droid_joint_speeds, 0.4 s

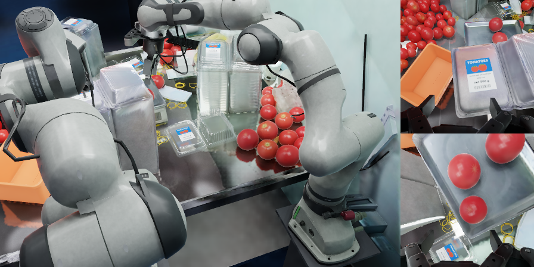R joints 16 43 15 -66 3 107 -38, 643 72 205, -11 20 -97, 88 -43 -19, 88. L joints 5 -63 4 -161 1 127 7, 353 350 390, 49 0 -87, -1 -100 -1, 88. Camera -538 251 1007, 70 -22 -68, -31 -95 0

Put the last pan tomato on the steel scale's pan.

[-0.06, -0.57, 0.02, -0.69, -0.01, 0.12, -0.05, 0.00, 0.00, 0.00, 0.00, 0.00, 0.00, 0.00, 0.00, 0.00]
